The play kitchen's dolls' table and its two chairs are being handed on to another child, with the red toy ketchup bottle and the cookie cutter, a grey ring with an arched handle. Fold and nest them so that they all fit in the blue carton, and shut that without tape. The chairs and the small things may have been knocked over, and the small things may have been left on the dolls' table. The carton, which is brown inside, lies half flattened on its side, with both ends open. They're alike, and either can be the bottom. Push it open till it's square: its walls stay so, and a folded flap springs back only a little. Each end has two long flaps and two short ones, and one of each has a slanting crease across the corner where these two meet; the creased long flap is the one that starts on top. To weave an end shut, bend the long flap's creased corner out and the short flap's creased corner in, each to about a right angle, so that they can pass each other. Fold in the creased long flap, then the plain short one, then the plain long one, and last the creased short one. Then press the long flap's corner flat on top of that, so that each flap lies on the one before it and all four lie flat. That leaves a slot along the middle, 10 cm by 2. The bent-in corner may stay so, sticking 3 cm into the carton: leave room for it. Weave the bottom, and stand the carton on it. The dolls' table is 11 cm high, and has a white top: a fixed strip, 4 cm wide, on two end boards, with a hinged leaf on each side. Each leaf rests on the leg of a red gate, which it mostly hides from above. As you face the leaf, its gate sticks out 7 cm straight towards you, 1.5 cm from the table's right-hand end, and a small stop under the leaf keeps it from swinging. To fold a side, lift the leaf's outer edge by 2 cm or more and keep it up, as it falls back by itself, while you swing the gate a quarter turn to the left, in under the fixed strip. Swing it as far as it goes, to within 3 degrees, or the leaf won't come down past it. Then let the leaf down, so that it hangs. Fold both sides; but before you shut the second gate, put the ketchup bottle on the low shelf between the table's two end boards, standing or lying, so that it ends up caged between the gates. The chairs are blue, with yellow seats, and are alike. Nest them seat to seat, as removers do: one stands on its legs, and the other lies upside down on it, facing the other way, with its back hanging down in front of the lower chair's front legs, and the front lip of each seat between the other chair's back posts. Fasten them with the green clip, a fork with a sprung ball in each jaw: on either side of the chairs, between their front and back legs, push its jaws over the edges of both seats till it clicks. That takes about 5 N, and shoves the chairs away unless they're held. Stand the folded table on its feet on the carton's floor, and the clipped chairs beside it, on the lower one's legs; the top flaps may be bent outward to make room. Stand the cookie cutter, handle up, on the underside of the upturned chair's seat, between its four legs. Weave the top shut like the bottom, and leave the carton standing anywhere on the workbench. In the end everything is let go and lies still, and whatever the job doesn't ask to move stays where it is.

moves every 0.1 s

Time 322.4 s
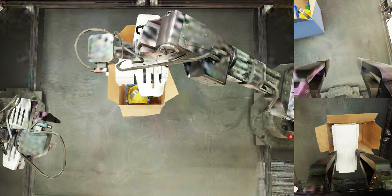C584 R496630281476597502498497600041 L441649243546588492518500598049

R501494499
R500496499
R500497499
hold
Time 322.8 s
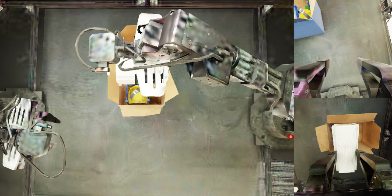C584 R496629281476597503498497600041 L441649243546588492518500598049

hold
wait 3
R498508510500499499490
R497516520500499498490
R495524528500500496490
